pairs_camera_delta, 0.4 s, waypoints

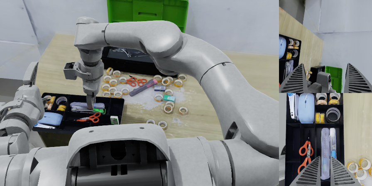R -194 44 1079, -12 64 76, 11 -75 65, 25. L -325 -35 857, -10 -47 88, -5 -88 -48, 119. Camera 903, 0 -65 -76

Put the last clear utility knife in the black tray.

R: position x=-1 y=+2 z=+4 rotation rx=+0.0 ry=-0.4 rz=+0.4 grip=+15
